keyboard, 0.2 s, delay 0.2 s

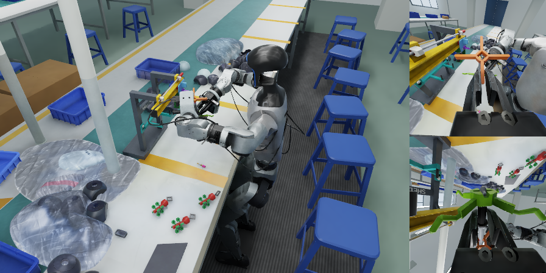R -31 653 965, -66 37 -66, 74 15 -65, 14. L -45 579 889, 10 20 98, 99 -12 -8, 5. Camera 893, 0 63 78, 100 0 0

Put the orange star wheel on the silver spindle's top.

R> x14 L> f2 w2 k1 x5
